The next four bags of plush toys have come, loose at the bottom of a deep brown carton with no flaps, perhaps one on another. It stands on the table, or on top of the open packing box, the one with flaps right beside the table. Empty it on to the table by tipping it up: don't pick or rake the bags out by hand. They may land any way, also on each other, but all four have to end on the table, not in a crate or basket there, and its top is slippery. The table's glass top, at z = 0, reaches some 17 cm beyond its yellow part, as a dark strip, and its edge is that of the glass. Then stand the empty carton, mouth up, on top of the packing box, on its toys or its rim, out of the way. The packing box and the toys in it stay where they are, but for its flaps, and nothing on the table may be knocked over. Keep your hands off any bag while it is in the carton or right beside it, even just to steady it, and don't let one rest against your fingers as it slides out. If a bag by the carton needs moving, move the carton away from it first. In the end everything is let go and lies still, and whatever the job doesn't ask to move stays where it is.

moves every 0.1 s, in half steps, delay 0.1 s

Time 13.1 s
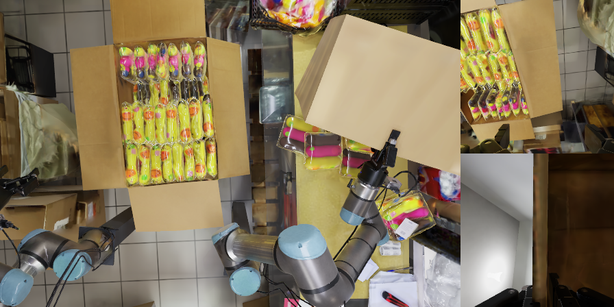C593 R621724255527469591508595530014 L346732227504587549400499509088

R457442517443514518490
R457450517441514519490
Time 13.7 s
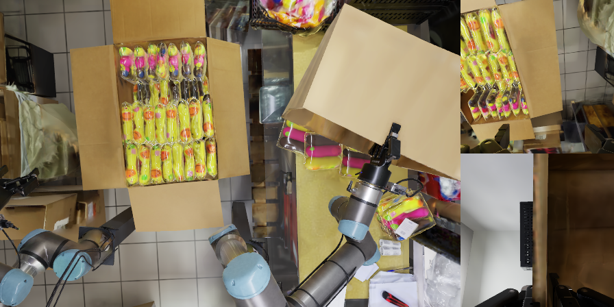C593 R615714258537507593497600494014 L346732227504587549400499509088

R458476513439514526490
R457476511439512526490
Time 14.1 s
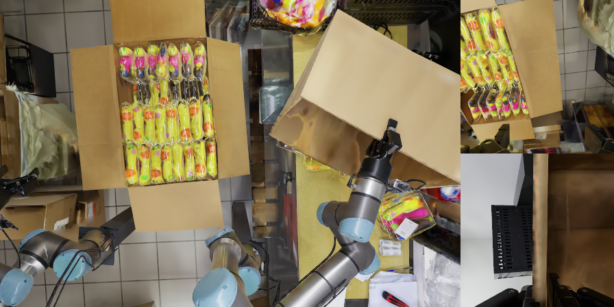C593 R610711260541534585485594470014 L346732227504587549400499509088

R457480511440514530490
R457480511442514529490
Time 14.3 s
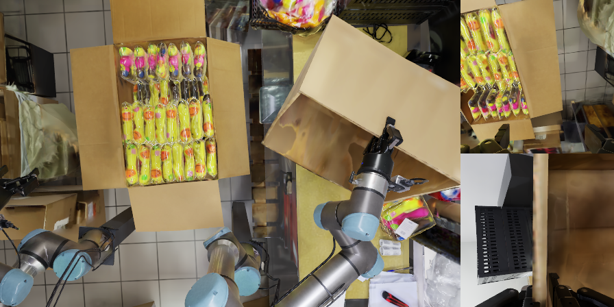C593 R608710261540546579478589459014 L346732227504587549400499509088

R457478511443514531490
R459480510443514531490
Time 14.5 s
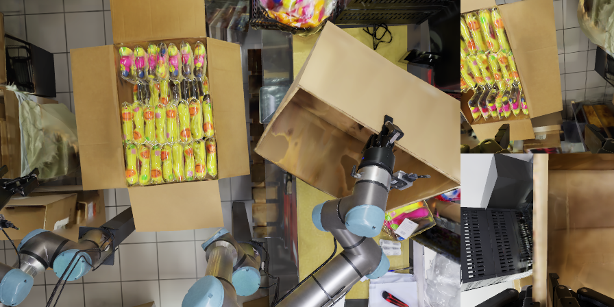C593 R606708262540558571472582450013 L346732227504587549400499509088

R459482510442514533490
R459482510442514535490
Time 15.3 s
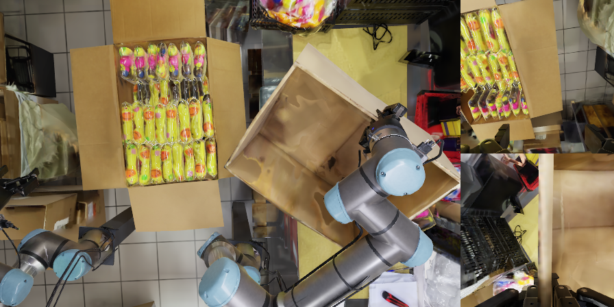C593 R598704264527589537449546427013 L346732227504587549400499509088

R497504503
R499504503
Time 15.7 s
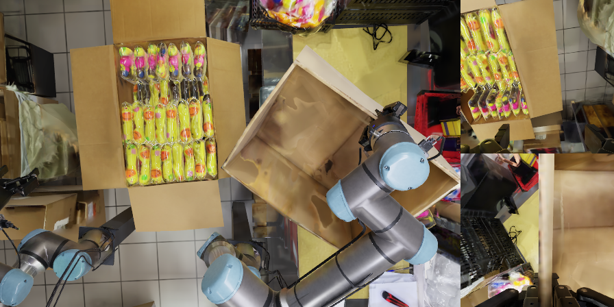C593 R597704264525590535448543427013 L346732227504587549400499509088

hold
hold
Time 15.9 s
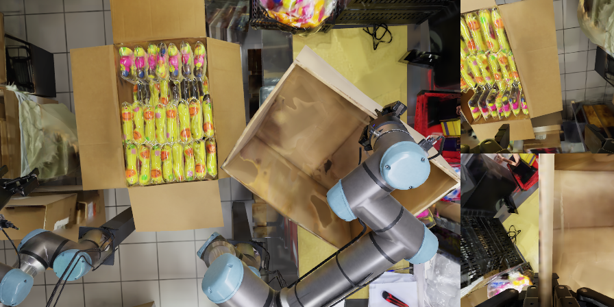C593 R597704264525590535448543427013 L346732227504587549400499509088

R495504504
R482516515501504504490
R458534532499506509490
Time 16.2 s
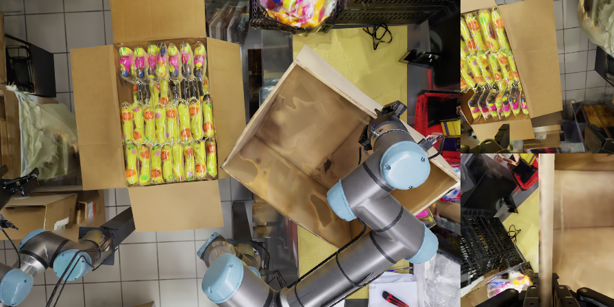C593 R597705264525590536448543427013 L346732227504587549400499509088

R429556551499510515490
R397582570497516522490
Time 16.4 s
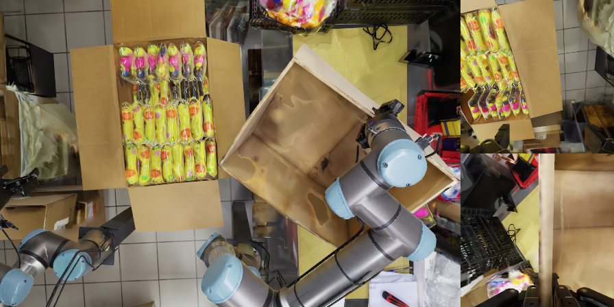C593 R594707266523591535446542428013 L346732227504587549400499509088

R364604584495520529490
R331626593493524534490
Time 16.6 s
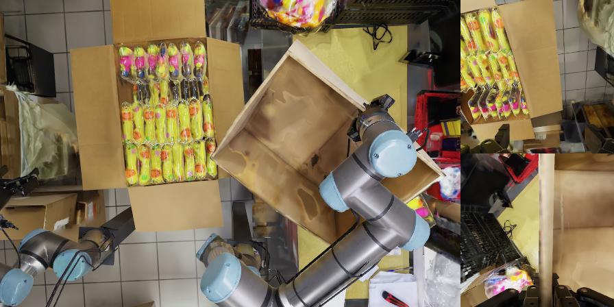C593 R588712271520592534441539429013 L346732227504587549400499509088

R301644598490528537490
R337614574491522529490
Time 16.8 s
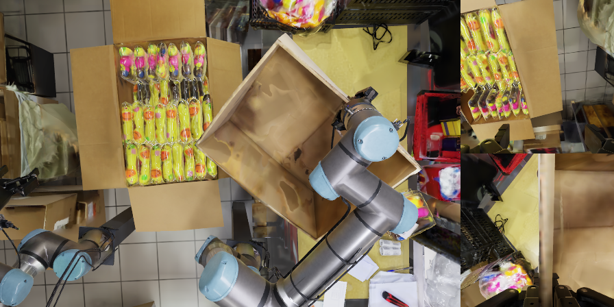C593 R577719277515594532435533432013 L346732227504587549400499509088

R319624570487526530490
R298634565485528529490
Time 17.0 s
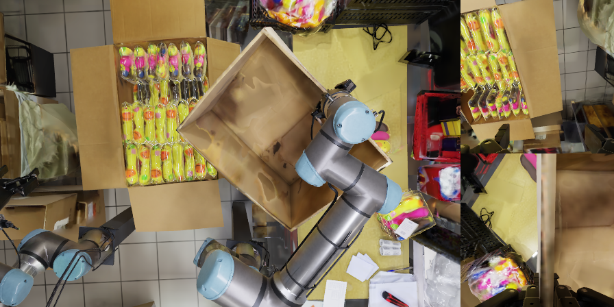C593 R567727282510595529429527435014 L346732227504587549400499509088

R337608549487524524490
R308624544483528525490
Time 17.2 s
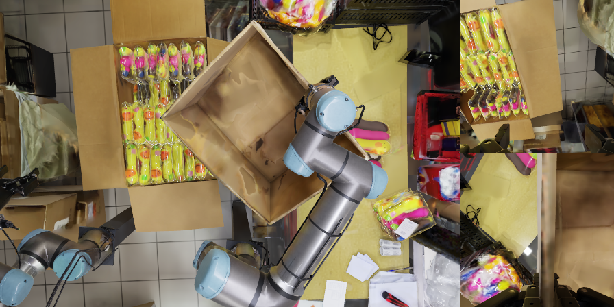C593 R555735286506596526424521438014 L346732227504587549400499509088

R286636535479530524490
R326610525483524519490
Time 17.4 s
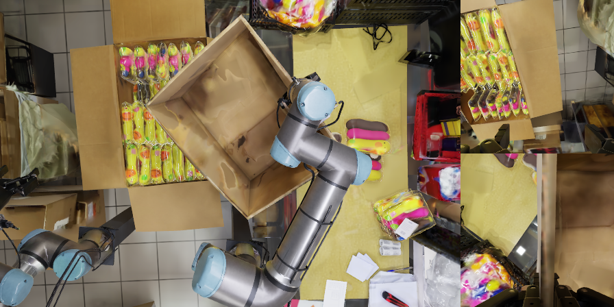C593 R544742288502597523420515442014 L346732227504587549400499509088

R302622517479528520490
R288630505477530519490
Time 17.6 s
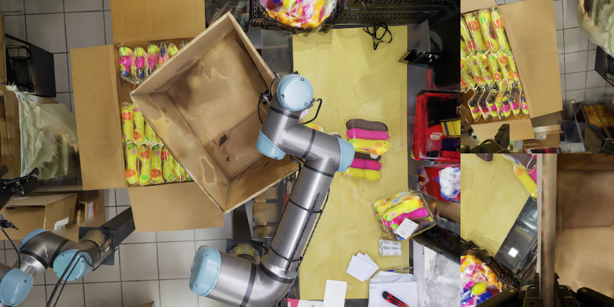C593 R533749290499598519416509446014 L346732227504587549400499509088

R266640493474532518490
R314612489479526512490
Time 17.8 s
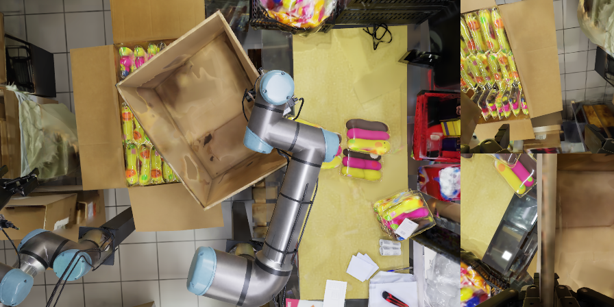C593 R520757291496599514413503451014 L346732227504587549400499509088

R315612480476526511490
R322606471477526508490
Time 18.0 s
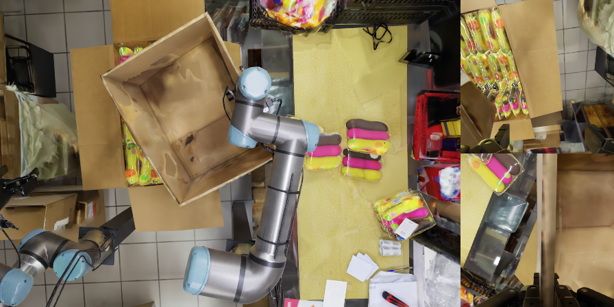C593 R508764290494599510410499456014 L346732227504587549400499509088

R324606464477526506490
R334600461479524505490
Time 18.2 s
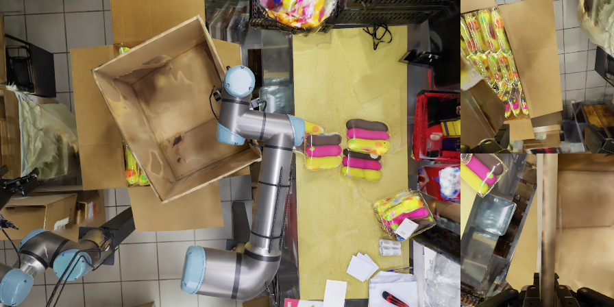C593 R497770288493600505408495461014 L346732227504587549400499509088

R360584463482520502490
R396564469485514501490
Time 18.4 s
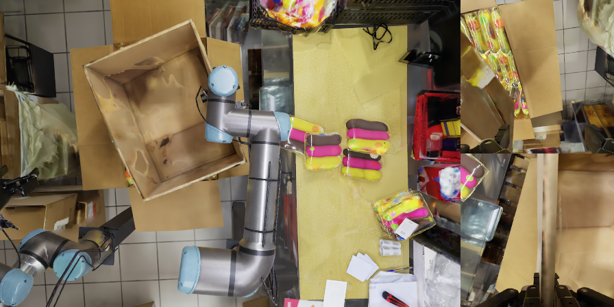C593 R487776286492600501406493466014 L346732227504587549400499509088

R433540479490510501490
R461524486494506500490
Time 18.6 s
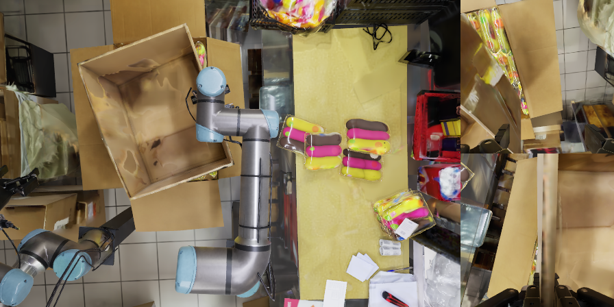C593 R481780284492600498405492469014 L346732227504587549400499509088

R480512492
R490506495
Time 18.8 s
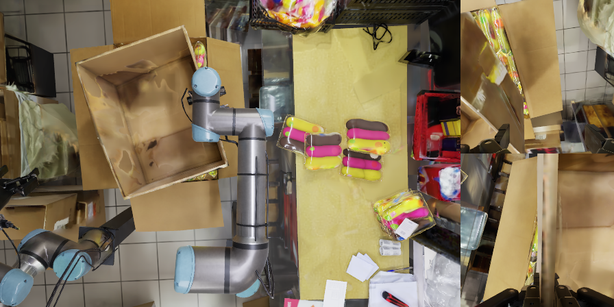C593 R480781284492600498405491471014 L346732227504587549400499509088

R495504498
R497502497
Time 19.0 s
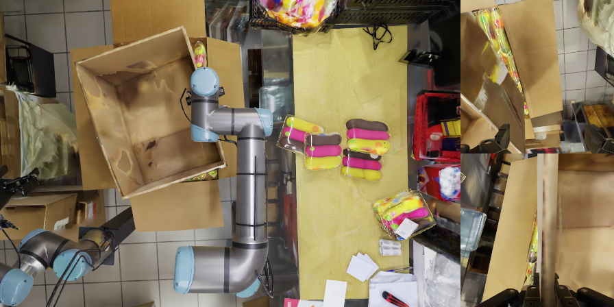C593 R479781284492600497405491471014 L346732227504587549400499509088

hold
hold
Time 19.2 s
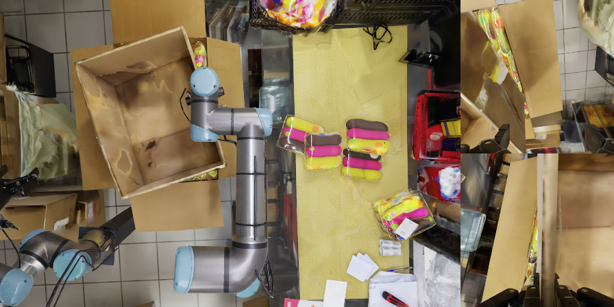C593 R479781283492600497405491471014 L346732227504587549400499509088

R500512500
R502524499
R502534499
R501534502
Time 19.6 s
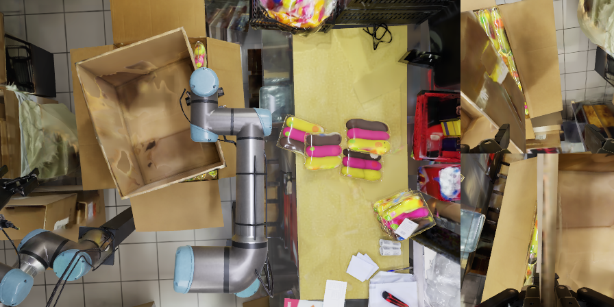C593 R479783283492600497405491471014 L346732227504587549400499509088

R501534502
R501534502
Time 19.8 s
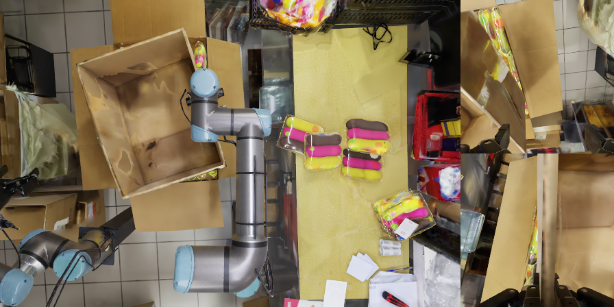C593 R479785283492600497405491471014 L346732227504587549400499509088

R501526502500500500531
R501518502500500500531
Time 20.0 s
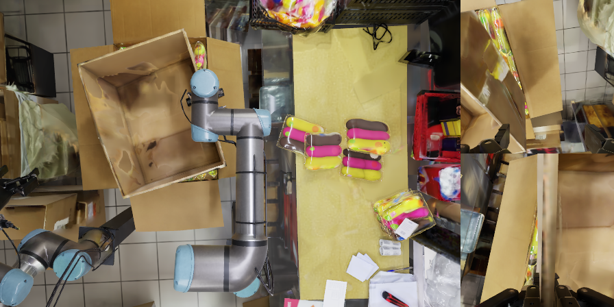C593 R479787283492600497405491471014 L346732227504587549400499509088

R501510502500500500531
R503506501500500500531
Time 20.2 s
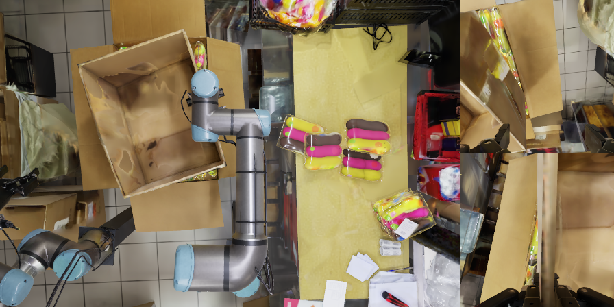C593 R479788283492600497405491471024 L346732227504587549400499509088

R503504501500500500520
R503502501500500500505
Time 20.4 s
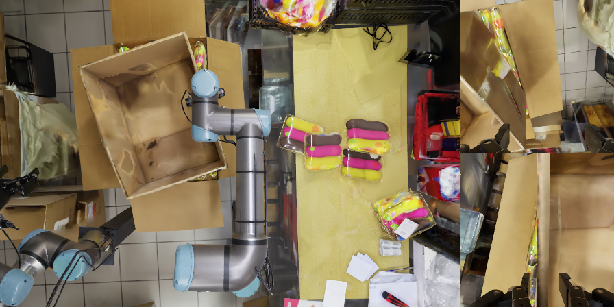C593 R479788283492600497405491471044 L346732227504587549400499509088

hold
hold
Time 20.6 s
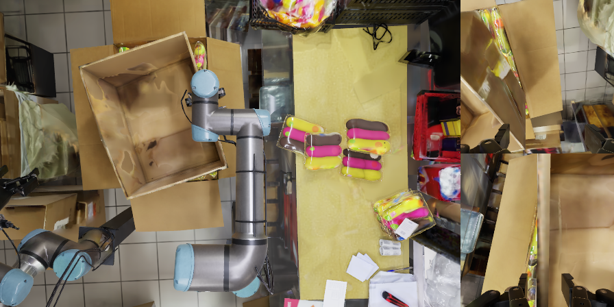C593 R479788283492600497405491471044 L346732227504587549400499509088

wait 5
R499468498500500500518
R499438498500500500518
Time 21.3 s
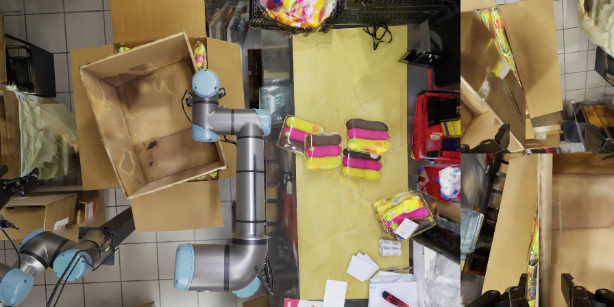C593 R479788283492600497405491471044 L346732227504587549400499509088

R500396500502500499535
R500358500502500499535
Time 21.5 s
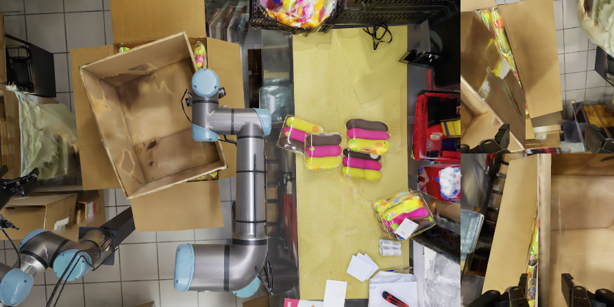C593 R479785283492600496405491471059 L346732227504587549400499509088

R500334500502500499529
R499322498502500499526
